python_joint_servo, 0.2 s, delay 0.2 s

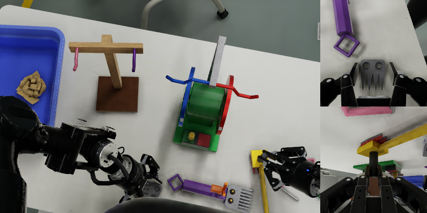R joints 37 -29 4 45 -124 -21 28, 369 -177 59, 38 66 -65, -87 49 -1, 18. L joints -56 15 26 -71 -35 1 20, 213 85 12, -10 -51 -86, -98 19 0, 60. Camera 78 32 1034, 35 9 -93, 25 -97 0
right.servo_j([0.640, -0.500, 0.062, 0.785, -2.169, -0.369, 0.485])
right.gripper.move(0.018)
left.servo_j([-0.986, 0.256, 0.459, -1.247, -0.610, 0.022, 0.343])
left.gripper.move(0.060)

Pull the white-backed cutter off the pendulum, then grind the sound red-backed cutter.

right.servo_j([0.638, -0.489, 0.056, 0.765, -2.168, -0.367, 0.491])
right.gripper.move(0.000)
left.gripper.move(0.061)
